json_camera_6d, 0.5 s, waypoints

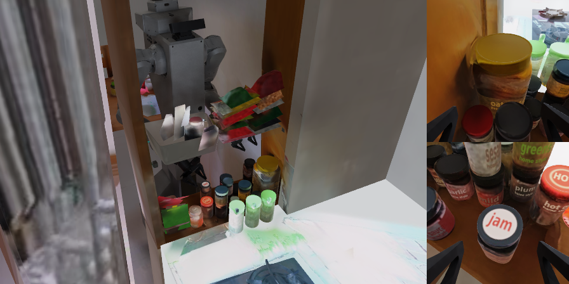R -68 205 1948, 69 72 -9, -58 47 -66, 76. L 191 23 1974, 58 68 -44, -79 35 -50, 84. Camera 1374, 0 -83 -56
{"right": {"position": [-0.068, 0.205, 1.948], "rotation": [0.438, -0.507, -0.742, -0.580, 0.471, -0.665], "gripper": 0.076}, "left": {"position": [0.191, 0.023, 1.974], "rotation": [0.186, -0.638, -0.747, -0.790, 0.355, -0.500], "gripper": 0.084}}

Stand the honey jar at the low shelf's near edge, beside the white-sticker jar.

{"right": {"position": [-0.148, 0.186, 1.953], "rotation": [0.443, -0.496, -0.747, -0.592, 0.464, -0.659], "gripper": 0.085}, "left": {"position": [0.199, 0.013, 1.953], "rotation": [0.215, -0.606, -0.766, -0.790, 0.352, -0.501], "gripper": 0.085}}
